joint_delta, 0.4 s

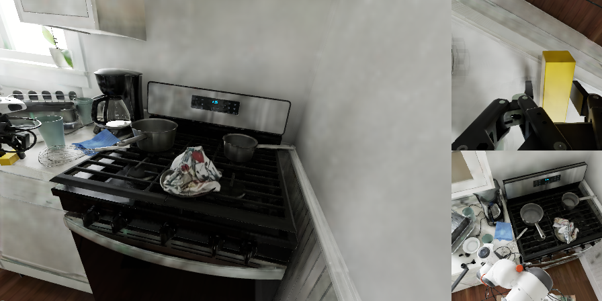R joints 21 1 24 -150 -4 161 5, 330 344 16, 11 12 -99, -70 71 0, 46. Camera 132 -582 412, 83 36 -43, 45 -89 12

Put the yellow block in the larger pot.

R500500500500500500500460
